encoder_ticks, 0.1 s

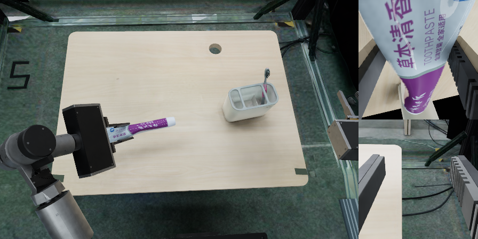R joints 123 -56 -127 -121 -5 77 48, 500 -332 256, 94 -10 -33, -9 -99 6, 37. L joints -109 -119 71 -108 -5 104 -85, 472 233 122, 37 -53 -77, 93 22 29, 34. Camera 246 129 807, 35 -6 -93, -5 -100 4
3451,1409,600,666,1993,2924,2597,37,807,695,2861,818,1995,3227,1086,34

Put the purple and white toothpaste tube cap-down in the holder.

3451,1409,600,666,1993,2924,2597,38,798,648,2957,819,2059,3228,1096,0
